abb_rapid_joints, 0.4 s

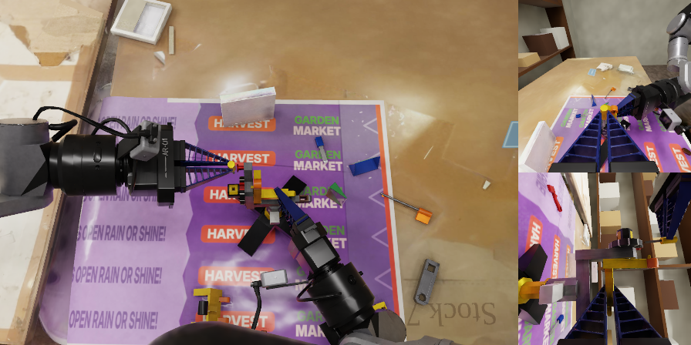R joints -40 -45 92 -98 91 52 -42, 375 11 151, 68 73 1, 0 -1 100, 11. L joints -65 85 -93 -108 -149 38 -122, 370 94 254, 29 -94 -19, -96 -28 -4, 10. Camera 153 -4 862, 34 7 -94, 21 -98 0
T_ROB_R: MoveAbsJ [-40.2,-44.9,91.7,-98.5,91.2,52.4,-42.3], vmax, fine, tool0;
T_ROB_R: g_MoveTo 10.8;
T_ROB_L: MoveAbsJ [-65.1,85.0,-93.3,-107.7,-148.6,38.0,-122.0], vmax, fine, tool0;
T_ROB_L: g_MoveTo 9.9;

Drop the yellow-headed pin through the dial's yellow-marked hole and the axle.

T_ROB_R: g_MoveTo 0.0;
T_ROB_L: MoveAbsJ [-67.0,85.0,-95.2,-108.5,-151.4,37.7,-124.0], vmax, fine, tool0;
T_ROB_L: g_MoveTo 0.0;
